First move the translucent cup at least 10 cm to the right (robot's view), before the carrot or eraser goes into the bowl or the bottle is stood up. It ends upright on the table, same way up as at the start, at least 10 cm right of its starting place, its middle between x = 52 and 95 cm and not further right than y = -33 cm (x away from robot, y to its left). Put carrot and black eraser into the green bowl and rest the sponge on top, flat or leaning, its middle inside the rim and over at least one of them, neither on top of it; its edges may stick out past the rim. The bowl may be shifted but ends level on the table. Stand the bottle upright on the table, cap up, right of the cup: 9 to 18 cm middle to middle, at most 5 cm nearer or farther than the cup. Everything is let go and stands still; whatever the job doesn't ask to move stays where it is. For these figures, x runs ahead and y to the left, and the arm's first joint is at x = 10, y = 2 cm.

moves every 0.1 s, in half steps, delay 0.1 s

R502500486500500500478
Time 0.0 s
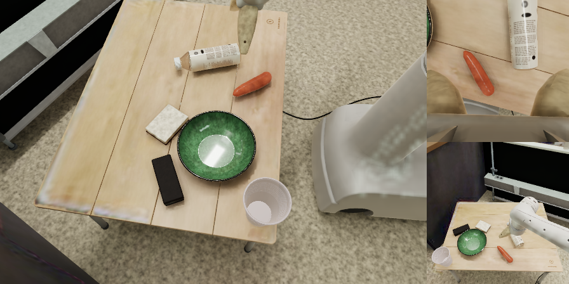C563 R516633395482598494487504599150e605546450

R503500471500500498478
R506498435498498496462
R511496406497496494472e452476469
R514494380497494494460e435470457
R513494370499496494471
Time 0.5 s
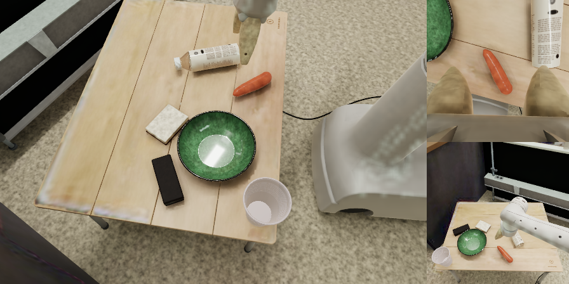C563 R518633380486599492487507599097e597544446

R516496361497494494467
R517496359497494494480
R517498359497494492479e409488430
R517500357497494492488e408486422
R514500361497494494494
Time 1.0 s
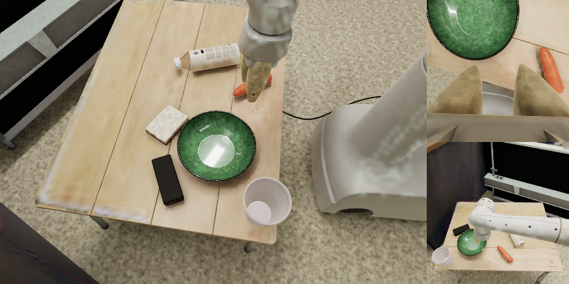C563 R521632346492599489486510599050e576542432

R516500361497494492500
R518506361497496490500
R519508359495494493500e418504399
R517512375497494492500e432498403
R513510390499496494500
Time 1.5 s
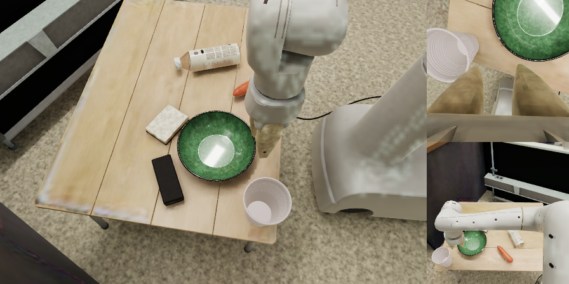C563 R525633312499599485484514598047e555544411

R509512424
R507518457
R500512484
R501506494
hold
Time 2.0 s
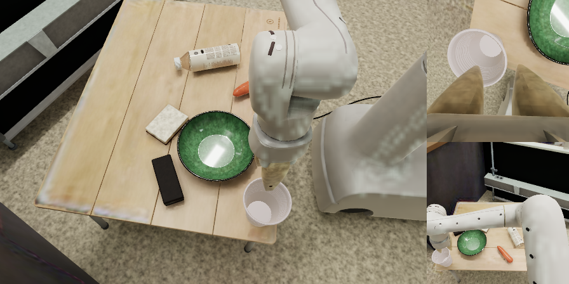C563 R527635298501599485483515597047e546545398

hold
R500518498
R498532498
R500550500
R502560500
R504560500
